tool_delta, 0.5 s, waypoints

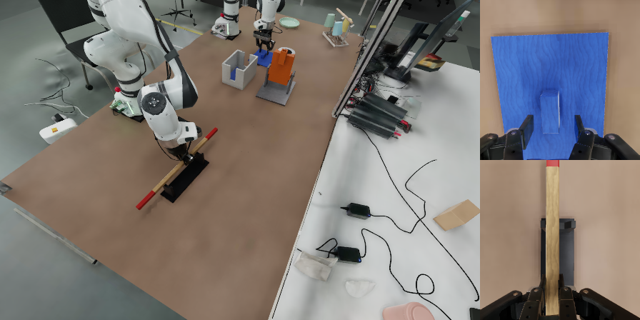R -182 755 515, 9 99 14, 86 0 -51, 17. L 231 821 1552, 3 100 3, -88 1 48, 57. Camera 861, 5 82 58, 100 -7 0

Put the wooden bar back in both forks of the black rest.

R489507521500498501484 L513495509499504499501
